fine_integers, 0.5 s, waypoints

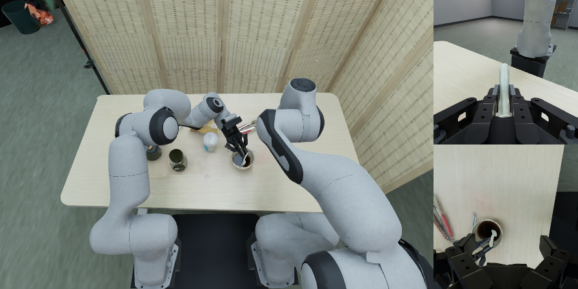R 337 -245 317, 2 -2 -100, -100 -2 -2, 85. L 405 -142 123, -79 -50 -35, -55 84 2, 13. Camera -146 19 1106, 52 -3 -85, -2 -100 2
33703,-24537,31672,22391,-22006,449,8498,40541,-14234,12320,5706,-18628,3611,1266

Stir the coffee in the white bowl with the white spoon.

33700,-24538,31668,22390,-22005,448,8500,41388,-15778,12459,5831,-18242,4131,0
